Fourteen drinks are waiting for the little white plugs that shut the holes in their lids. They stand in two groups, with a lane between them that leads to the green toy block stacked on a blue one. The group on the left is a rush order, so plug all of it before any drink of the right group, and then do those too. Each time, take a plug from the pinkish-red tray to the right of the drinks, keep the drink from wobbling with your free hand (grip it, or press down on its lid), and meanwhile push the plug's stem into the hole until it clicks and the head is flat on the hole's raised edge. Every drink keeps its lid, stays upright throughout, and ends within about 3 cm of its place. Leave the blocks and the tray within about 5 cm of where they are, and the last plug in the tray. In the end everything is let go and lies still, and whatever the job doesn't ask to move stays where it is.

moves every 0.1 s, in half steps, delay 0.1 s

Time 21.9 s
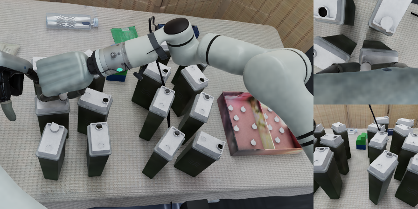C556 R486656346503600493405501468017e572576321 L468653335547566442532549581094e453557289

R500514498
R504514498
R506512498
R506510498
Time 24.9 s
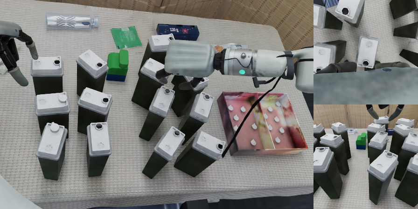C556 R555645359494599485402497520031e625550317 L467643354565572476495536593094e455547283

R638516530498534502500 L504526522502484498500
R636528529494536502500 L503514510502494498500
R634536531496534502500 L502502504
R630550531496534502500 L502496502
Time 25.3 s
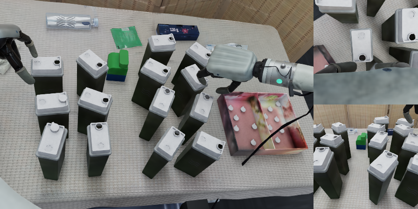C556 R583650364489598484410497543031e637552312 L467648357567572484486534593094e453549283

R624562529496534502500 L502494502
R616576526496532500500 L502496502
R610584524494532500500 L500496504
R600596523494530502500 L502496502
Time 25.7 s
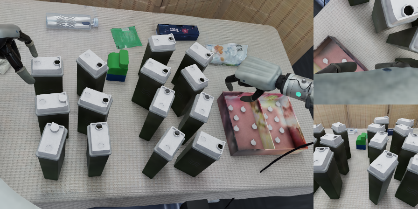C556 R608663370485598484422498563031e644563312 L467647358568572484486534593094e453549283

R594602523496528502500
R573602517496522500500
R555598514496518500500
R527570510498510502500
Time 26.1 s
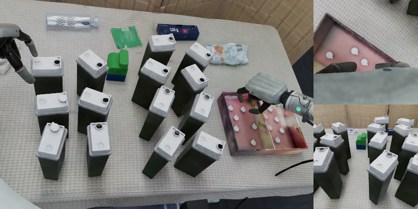C556 R626684374481597484435500576031e649581313 L467647358568572484485534593094e453549283

R512546505
R502518506
R500504504
R500498504
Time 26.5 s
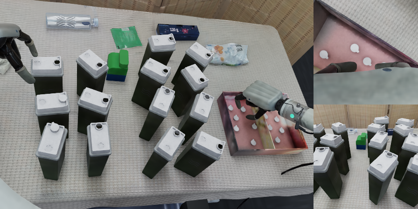C556 R628693375480597483437500578031e649592313 L467647358568572484486534593094e453549283

R500498504
R500496504
R500496504
R500498504
R500498504
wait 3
R500510500 L500504500
R500522500 L500506500
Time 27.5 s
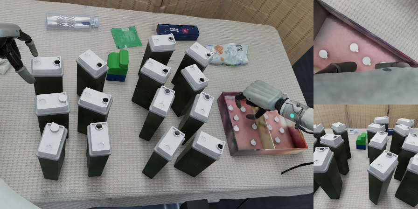C556 R628693375480597484437500578031e648593313 L467647358568572484486534593094e453549283

R500538498 L498514500
R500548496 L496520498
R500548494 L496520500
R500544494 L496518500
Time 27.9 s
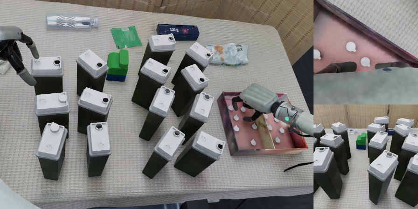C556 R628699376480597484437500578031e647600312 L467649358568572484486534593094e452551283

R500534496 L498518500
R500526496 L498518500
R500516496 L498516500
R500510496 L496514500
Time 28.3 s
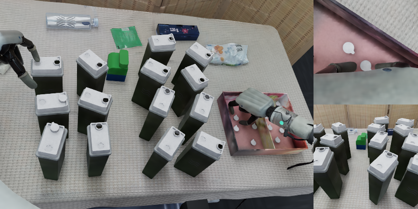C556 R628705376480597484437500578031e645607311 L468652358568572484486534593094e451553284

R500506496500500500491 L494508498
R500504496500500500491 L496504498
R500504496498500500482 L496502500
R500502498498500500483
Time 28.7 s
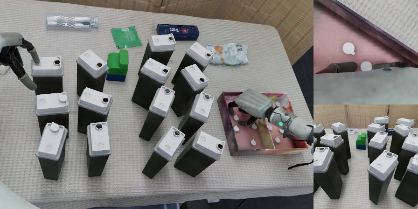C556 R628706375480597484437500578023e645608311 L467654358568572484486534593094e451554284

R500502498500500498489 L496502500
R500502498500500498490 L496502498
R500502498498502500494
R502502500498500500494
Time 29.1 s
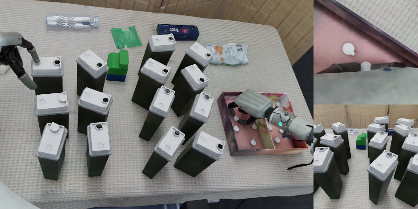C556 R628706375480597484437500578016e645607311 L467654358568572484486534593094e451554284

R502492500500500500494 L500504500
R500484498 L500508500
R500458500 L498508498
R502434506 L498506498
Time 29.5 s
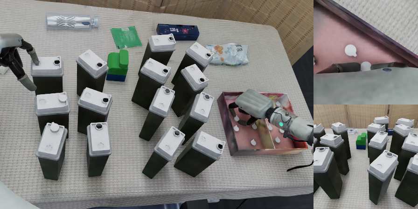C556 R628704374481597484437501577016e646604311 L467655358568572484486534593094e450554284

R503428508 L498506498
R502432506 L498506496
R502460504 L498506496
R502484506 L498506496
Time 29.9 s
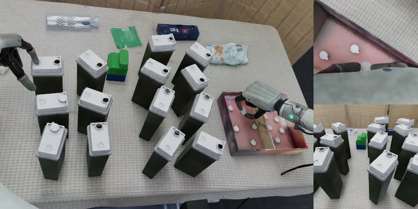C556 R628692375481597484437500578016e649591313 L467655358568572485486533593094e450555284

L498506496
L498506496
L498506496
L498506496
L498506496
L498506496
R498486500 L498506496
R496472500 L498506496
R476442508 L498506496
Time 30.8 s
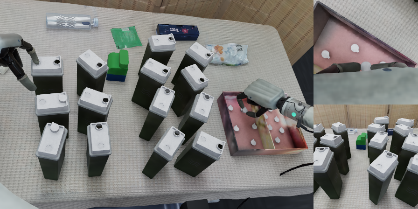C556 R628689375480597484437500578016e649587313 L467655358568572485486533593094e450555284

R459422509 L498506496
R431404513 L498506496
R417400512502500502490 L498506496
R403402513 L498506496
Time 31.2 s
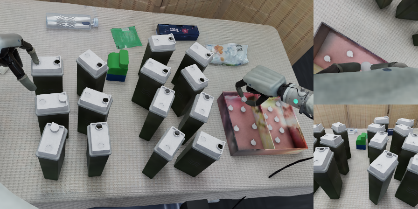C556 R618673376480597484437500578016e646571313 L467655358568572485486533593094e450555284

R401408511502498502490 L498506496
R390418508 L498506496
R384426506500498502490 L498506496
R378438501500496502490 L498506496
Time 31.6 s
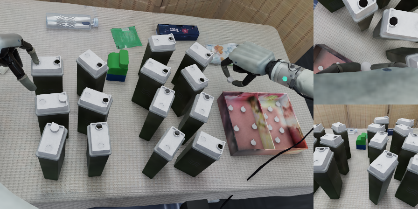C556 R596655379480597486436498577016e639556312 L467655358568572485486533593094e450555284

R376446499 L498506496
R367458495498496502490 L498506496
R367466493 L498506496
R367480489498494502490 L498506496
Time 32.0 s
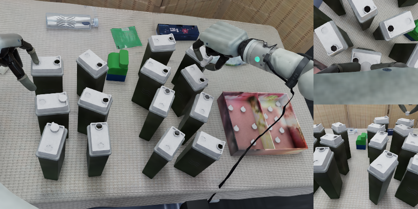C556 R570644379480597486434497575016e625548315 L467655358568572485486533593094e450555284

R365486489498494500490 L498506496
R365492491498494498490 L498506496
R363494490498494500490 L498506496
R365502487498494498490 L498506496
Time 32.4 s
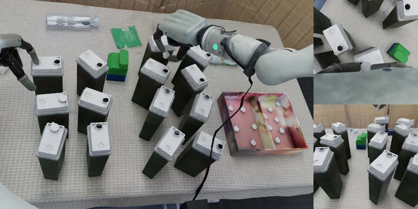C556 R542641378479597484432498573016e603545317 L467655358568572485486533593094e450555284

R367506487500494498490 L498506496
R365510487500492498490 L498506496
R367514487500492498490 L498506496
R367516487498494498490 L498506496
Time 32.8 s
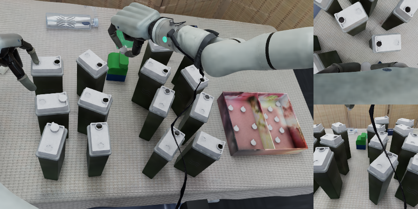C556 R515641376480597483429498570016e580549313 L467655358568572485486533593094e450555284

R367520485498494496490 L498506496
R373528487500492496490 L498506496
R381538486500492496490 L498506496
R421550490500496496490 L498506496
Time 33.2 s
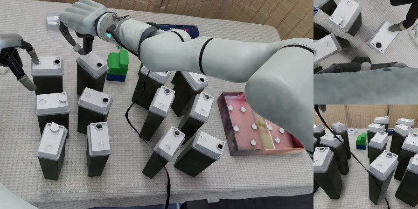C556 R487644374481596481426499568016e561561306 L467655358568572485486533593094e450555284

R451552489502496496490 L498506496
R484544497 L498506496
R498530500 L498506496
R504522504 L498506496
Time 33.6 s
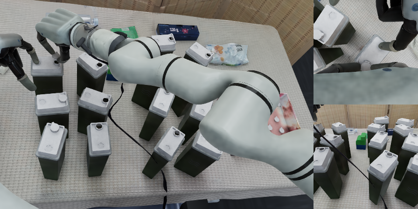C556 R478653372483597481425500566016e552575302 L467655358568572485486533593094e450555284

R500516502 L498506496
R502516502 L498506496
R502514502 L498506496
R502514502 L498506496
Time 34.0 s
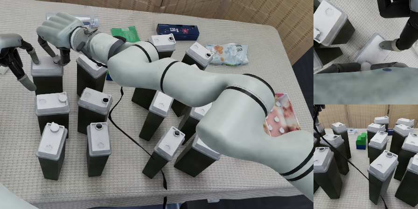C556 R478655372483597481425500566016e552577303 L467655358568572485486533593094e450555284

R500514500 L498506496
R504514498 L498506496
R506516496 L498506496
R506514496 L500506496
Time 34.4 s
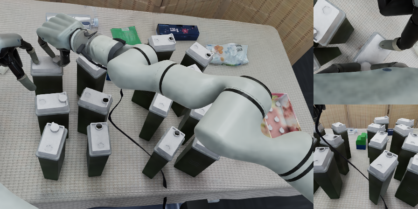C556 R478657373483597481425499566016e552578303 L467655358568572485486533593094e450555284

R504508498 L500506496
R504506498 L500504496
R504506498 L500504496
R504506498 L500504496
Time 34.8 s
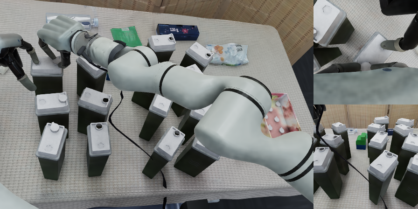C556 R478657372483597481425499566016e552578303 L467655358568572485486533593094e450555284

R504506498 L498504496
R504506500 L498504496
R502506500 L500504496
R502506500 L500504496
R502506498 L498504496
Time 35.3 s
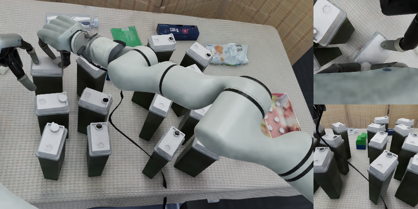C556 R478658372483597481425500566016e552578303 L467655358568572485486533593094e450555284

R502504498 L498504496
R502504500 L500506496
R502502500498500500525 L500506496
R500500500498500500525 L500504496
R500498500500500500515 L500504496
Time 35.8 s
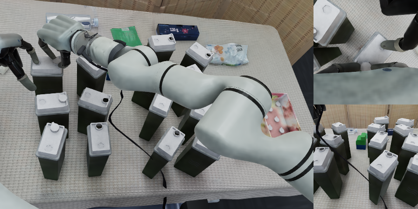C556 R478657373483597481425499566022e552578303 L467655358568572485486533593094e450555284

R502500500500500498505 L498504496
R502494500 L498504496
R502486500 L498504496
R518468499 L498504496
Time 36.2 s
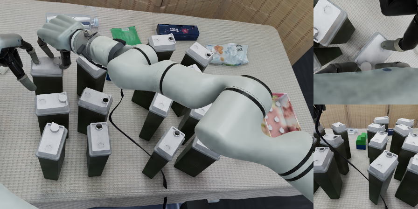C556 R479657372484597481425500566031e553576303 L467655358568572485486533593094e450555284

R532450502500502502500 L498506496
R562440500496504506500 L498498498
R596444497496504506500 L498492500
R618454498497506508500 L503470492498504502500
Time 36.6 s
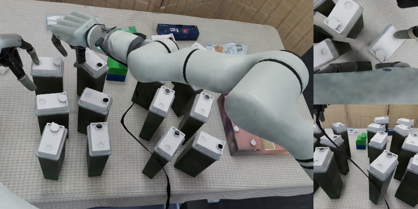C556 R490650371485596479425503566031e560563306 L467655358568571485486534593094e450554284

R622458497497506508500 L511450483500508502500
R626464499497508508500 L543446449502524500500
R629466503499508508500 L566454415502536500500
R630474501498508506500 L583462396502544498500
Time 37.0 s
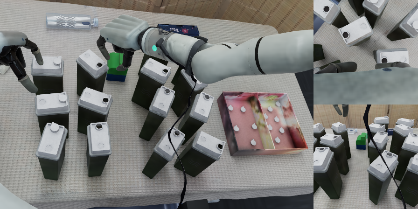C556 R516645368480595475428503569031e582548313 L472647350565572477496534594094e453547280

R633478503496508506500 L587468392502546498500
R633484503496508506500 L590482387502546498500
R635488505498510506500 L590490387502546498500
R635498503498510506500 L583504398498542496500
